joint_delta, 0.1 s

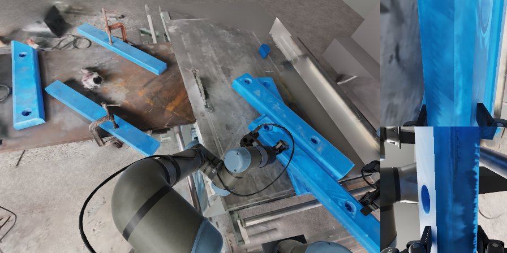R joints -143 -119 -104 -111 99 -85, 111 -670 67, -39 81 -44, 20 -40 -90, 52. L joints -141 -148 -78 14 68 -83, 378 -473 68, 22 -85 -47, 21 -43 88, 56. Camera 94 30 799, 52 -18 -84, -19 -98 9

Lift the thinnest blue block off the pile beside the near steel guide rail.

R498492504497503500527 L502497498502491501525
